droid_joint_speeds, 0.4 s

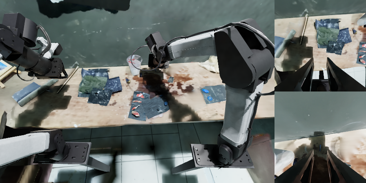R joints 33 117 79 -18 21 30, 454 -93 65, 63 -2 -77, -7 -100 -3, 36. L joints 3 65 62 -64 2 3, 251 319 191, 40 -1 -91, -1 -100 1, 34. Camera -90 -9 559, 58 4 -81, 2 -100 -3

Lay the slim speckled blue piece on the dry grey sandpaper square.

[0.00, 0.06, 0.02, 0.03, 0.01, 0.00, 0.65, 0.00, 0.00, 0.00, 0.00, 0.00, 0.00, 0.65]
